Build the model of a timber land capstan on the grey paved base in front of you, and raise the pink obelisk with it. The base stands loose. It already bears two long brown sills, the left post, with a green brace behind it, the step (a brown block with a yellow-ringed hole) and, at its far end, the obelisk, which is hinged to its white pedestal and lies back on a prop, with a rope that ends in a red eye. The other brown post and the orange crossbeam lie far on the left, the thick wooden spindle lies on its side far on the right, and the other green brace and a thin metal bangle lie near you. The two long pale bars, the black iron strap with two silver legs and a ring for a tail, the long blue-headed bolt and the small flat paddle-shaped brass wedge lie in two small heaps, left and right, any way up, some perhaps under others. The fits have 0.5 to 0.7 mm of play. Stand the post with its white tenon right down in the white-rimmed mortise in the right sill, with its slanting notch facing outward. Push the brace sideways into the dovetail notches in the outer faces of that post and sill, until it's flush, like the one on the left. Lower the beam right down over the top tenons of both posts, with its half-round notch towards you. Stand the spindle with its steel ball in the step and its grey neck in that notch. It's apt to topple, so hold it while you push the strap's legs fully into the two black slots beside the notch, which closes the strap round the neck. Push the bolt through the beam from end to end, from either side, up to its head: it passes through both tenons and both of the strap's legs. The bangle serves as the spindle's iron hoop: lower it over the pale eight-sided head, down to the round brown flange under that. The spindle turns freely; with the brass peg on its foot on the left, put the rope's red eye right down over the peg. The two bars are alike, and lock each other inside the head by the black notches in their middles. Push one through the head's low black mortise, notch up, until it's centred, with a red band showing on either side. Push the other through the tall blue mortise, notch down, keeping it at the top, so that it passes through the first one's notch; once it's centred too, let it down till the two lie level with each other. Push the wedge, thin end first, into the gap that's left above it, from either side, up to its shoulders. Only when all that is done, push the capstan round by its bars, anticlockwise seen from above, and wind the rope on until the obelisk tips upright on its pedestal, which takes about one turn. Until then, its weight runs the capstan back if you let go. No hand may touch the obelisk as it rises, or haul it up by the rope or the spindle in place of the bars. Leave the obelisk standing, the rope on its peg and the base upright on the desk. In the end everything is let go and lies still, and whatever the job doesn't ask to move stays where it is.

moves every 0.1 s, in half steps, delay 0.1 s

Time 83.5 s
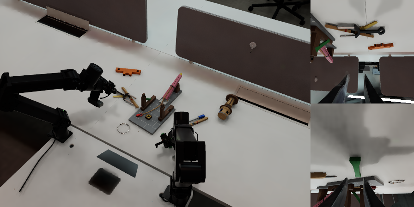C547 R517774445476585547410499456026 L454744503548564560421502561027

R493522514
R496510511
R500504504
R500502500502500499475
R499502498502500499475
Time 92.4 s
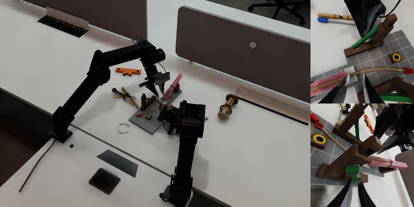C547 R519767482457538582544429556009 L510762501535575444415500447027

R494500507
R494500507
R494500505
R494500505
R494500505
R494500505
R495500504
R495500504
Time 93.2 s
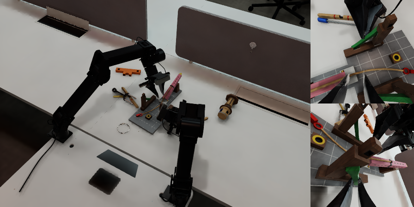C547 R519767483457538582544429555009 L510762501535575444415500447027

R495500504
R497500504
R497500504
R497500504
R497500504
R497500504
R497500504
R497500504
R497500504
R497500504501498502492
R497500504502496504492
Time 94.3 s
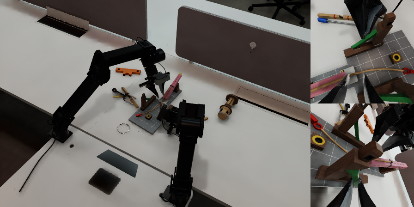C547 R519767483457538582544429556009 L510762501535575444415500447027

R497500504504494505492
R497498504504494505492
R495498504504494503492
R497498504502496504492
R497498504
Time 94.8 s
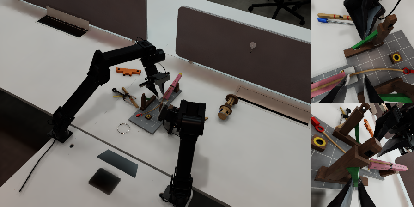C547 R518767483452534581543429556009 L510762501535575444415500447027

R499498503
hold
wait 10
R497500504502496504492
R495500504504492505492
R495500504504496503492
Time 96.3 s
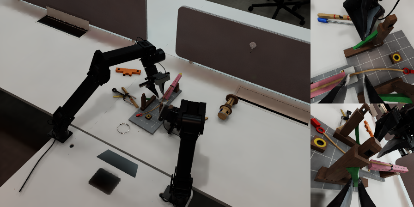C547 R518767483450533580543429556009 L510762501535575444415500447027

R497500504
hold
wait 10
R496500502500500500514 L477508541522510496500
R496500502500500500514 L454516586546520494500
R507494490500500500510 L437522616559526494500
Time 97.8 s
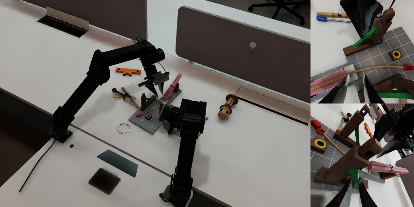C547 R517767484448531580543429556016 L508763504534578448414505450027

R521492475 L432520620561528498500
R523490465 L430516610559532503510
R521490464 L426512607556534507510
R513494476 L421506605554534512518
R506498489 L417502605553532515514
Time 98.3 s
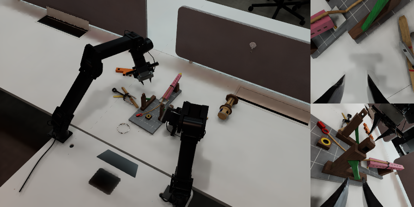C547 R521764479449531580544429555021 L492766530526594478405521477039

R502500495 L412496601551532520521
R502500495 L411492597549532524515
R502500495 L415492584540528525510
L422490574534526526500
L443492553525520521500
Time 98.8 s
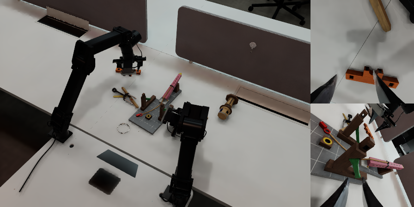C547 R521764478448531580543429556021 L472765551510599507401510505064

L458494537520514515500
L477496522512506507500
L491496513507502506500
L494498507504500505500
L494500505
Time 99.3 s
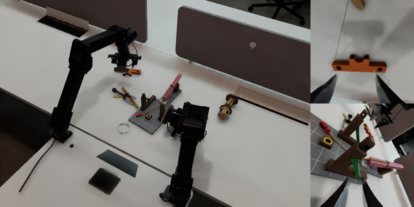C547 R521764478448531580543429556021 L466764556505599516401503514065

L494502505
L494502505
L496502502
hold
hold
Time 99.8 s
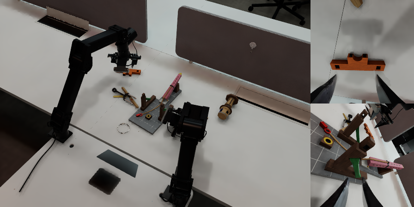C547 R521764478448531580543429556021 L465764557504599517401501513065

hold
hold
L504526503
L505550506
L509560509
L510554511501502497500
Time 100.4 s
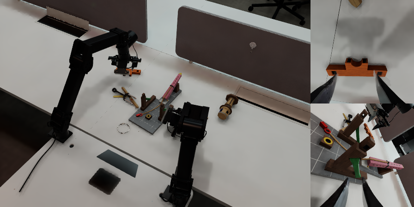C547 R521764478448531580543429556021 L465770557502599516401500513065

L507536510
L508522507
L505516506
L503518505
L502512504
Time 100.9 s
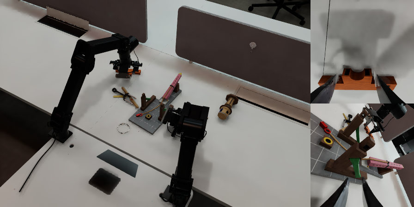C547 R521764478448531580543429556021 L466777558503599517401501514065

L503506501
L503502501501500497460
L503500501501500497460
L503498501501500497460
L503496501501500497460
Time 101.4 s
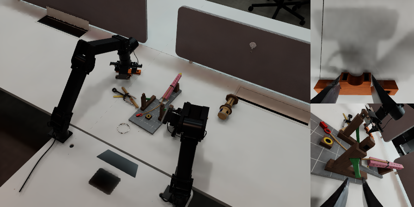C547 R521764478448531580543429556021 L466779559503599517401500514048

L503496501499500498460
L503498501499500498460
L502488499
L498482501
L497464499
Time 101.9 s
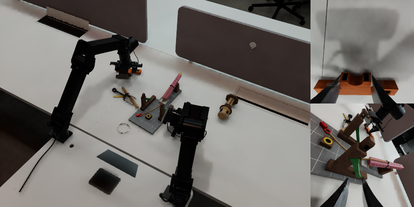C547 R521764478448531580543429556021 L467778559504599516401502515048

L497450499
L496462497
L496482497
L496496497
L497496499
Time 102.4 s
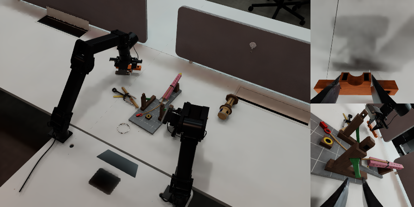C547 R521764478448531580543429556021 L467771559504599516401502515048

hold
hold
hold
hold
hold
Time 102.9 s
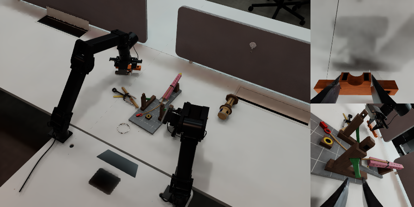C547 R521764478448531580543429556021 L466771559504599516401502515048

R509482482 L509486476501504502490
R520462462 L518472449501508502490
R526452452 L527464435500512500490
R523458450 L528466432500512500490
R522462448 L524470434500512500490
R522462448 L522470434500510500490
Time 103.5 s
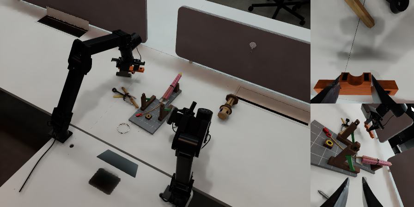C547 R527754469449530581543428554021 L471764547505599516403501523048

R522460448 L522468434501510502490
R520456449 L521468433499510503490
R520456449 L520470433499512503490
R512476468 L520470433499510503490
R500496487 L521470435499510503490
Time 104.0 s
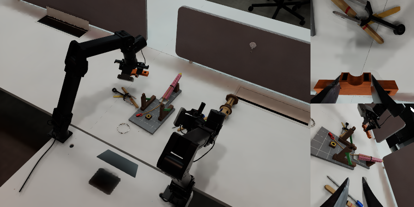C547 R533743458449530581543428554021 L477755531507598516405501532048

R496504497 L521470435499510503490
L521470435500510500490
L522468434500510500490
L522470434501510502490
L523478432499512503490
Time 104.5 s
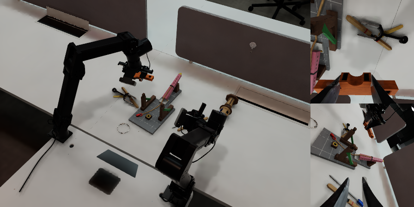C547 R533743457449531580543429555021 L483747516508599515409501541048

L522482430501512502490
L522484430501512502490
L524494429501512502490
L525504431501510502490
L523508436500510500490
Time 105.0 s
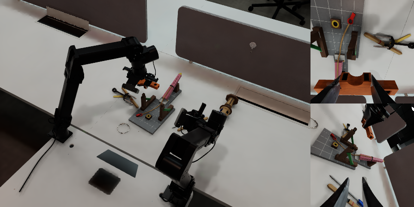C547 R533743457448531580544429556021 L489744499509599514414501551048

L514506458
L513508467500504500490
L514510469500504500490
L515510466500506500490
L511512473
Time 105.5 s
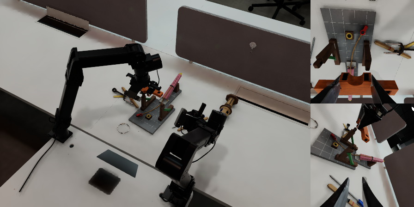C547 R533743457448531580544429556021 L493744488510599513417501556048

L510512480501502502490
L509512482
L508512485501502502490
L507510486
L508510485501504502490
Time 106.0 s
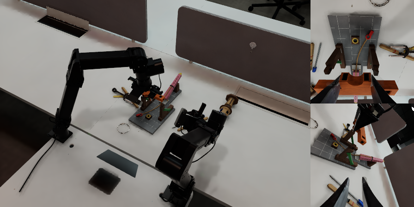C547 R533743457448531580544429556021 L495745484511599513419501558048

L508512485
L505510491
L504506498
L503506501
L502506499
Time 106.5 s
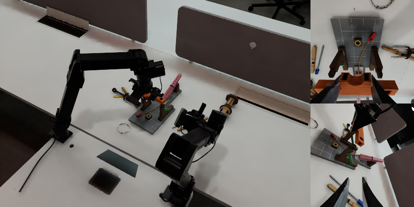C547 R533743457448531580544429556021 L495746482510599513420500560048

L503506501
L503506501
L502506499
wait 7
L502502499
L504506498
L505508496
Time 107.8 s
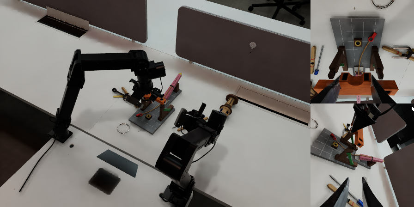C547 R533743457448531580544429556022 L496747481510599513420500560048

L503508496
L502508499
L503506501
L503506501
L500508500
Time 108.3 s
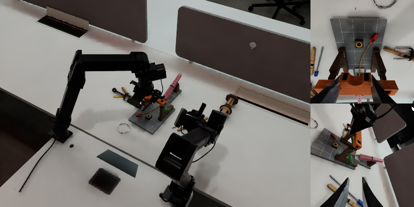C547 R533743457448531580544429556022 L496749481510599513420500560048

L500510500
L501508502
L501510502
L500512500
L500512500
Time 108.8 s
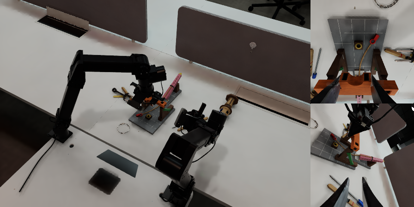C547 R533743457448531580544429556022 L497752481509599514420499560048

L500510500
L500512500
L502512499
L502506499
L502504499
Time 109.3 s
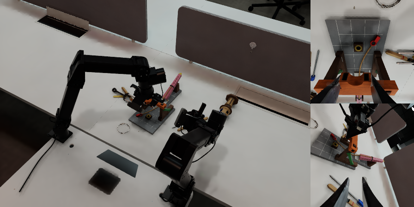C547 R533743457448531580544429556022 L497754481510599514420499560048

L502504499
L500504500
L499504498
L501504497
L501504497
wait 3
L500502500497500499514
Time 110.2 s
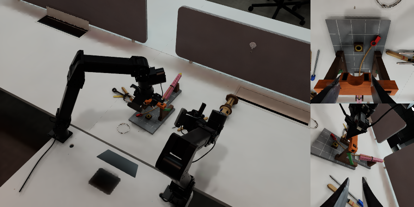C547 R533743457448531580544429556022 L497754481510599514420500560048

L500502500497500499513
L496482497500500500510
L492450497
L470444521500480496494
L448450540495460494494
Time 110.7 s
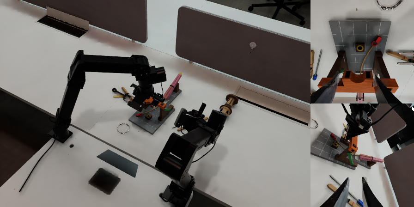C547 R533743457448531580544429556022 L496752480510599512419501559058

L432466563493442490491
L427480570490434489493
L427494571490432487492
L430504572491430486495
L432516572491430486495
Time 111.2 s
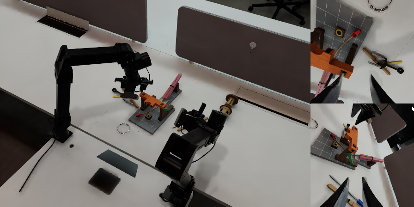C547 R533743457448531580544429556022 L482748493511599510403509521046

L435522573492430484500
L435526574492430484500
L437526573492432484500
L437528573492432484500
L435528573492432484500
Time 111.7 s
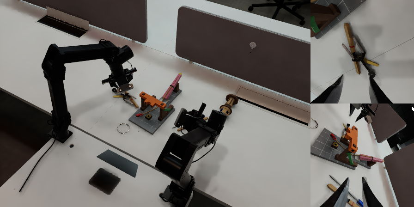C547 R533743457448531580544429556022 L463757512515598510410518460041

L443524566493438486500
L450518559494444487500
L467512542498460490500
L478508528497472495500
L492500515500486496500
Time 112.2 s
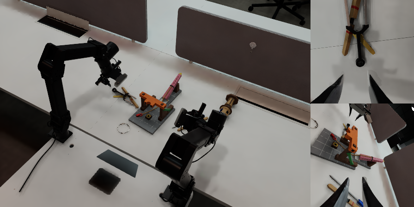C547 R533743457448531580544429556022 L450763525518598512437521425041

L496496506501494497500
L499494503
L499494503
L501492502
L501492502
L499494503
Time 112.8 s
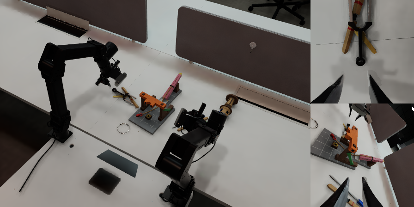C547 R533743457448531580544429556022 L450764526518598512440521423041

L499494503
L501496502
L500496500
hold
hold
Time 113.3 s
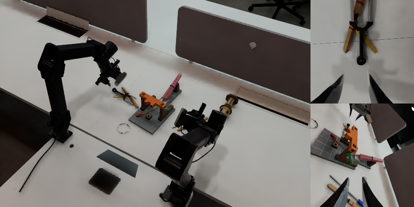C547 R533743457448531580544429556022 L450764526518597513441522422041

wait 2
L503530501502500499500
L504560505503500496500
L505552506
L508538507
L509536509
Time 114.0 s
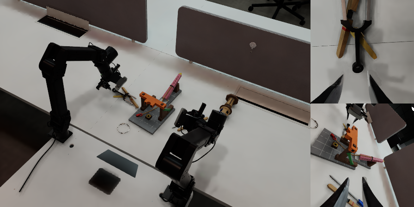C547 R533743457448531580544429556022 L450771526519597514441523423041

L507538506
L506530504
L504516503
L503510501
L502506499502500499460
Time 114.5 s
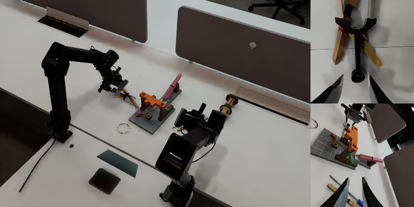C547 R533743457448531580544429556022 L451776528520597515441524423041

L502506499502500499460
L500504500500500500474
L500504500500500500478
L500504500500500500478
L500504500500500500478
L500494500
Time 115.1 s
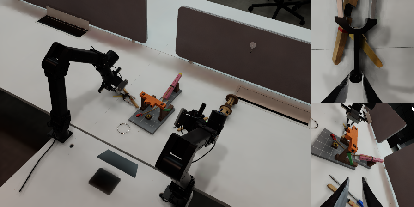C547 R533743457448531580544429556022 L451777528520597515441524423023

L499484498
L499466498
L500448500
L498460501
L496482497
